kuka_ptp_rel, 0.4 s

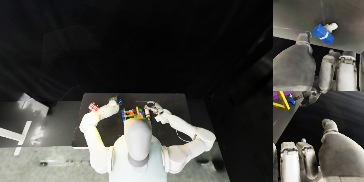R joints 70 -64 2 113 -30 -27 -17, 475 -102 221, 28 91 -29, -75 40 53, 66, tips -46 -57 206, -42 -134 205, -18 -76 102, 2 -77 94, 20 -85 82. L joints 88 -31 -33 67 -54 -17 -33, 609 184 56, 21 -28 -94, 81 58 1, 71, tips -57 61 199, -56 143 199, -20 77 100, 0 79 94, 18 86 83. Camera -91 25 1366, 54 -2 -84, -2 -100 1

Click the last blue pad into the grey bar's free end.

R: GRIP(67.8)
L: PTP_REL {A1 -3.91, A2 3.40, A3 0.30, A4 -6.05, A5 0.43, A6 -0.71, A7 2.36}
L: GRIP(73.3)
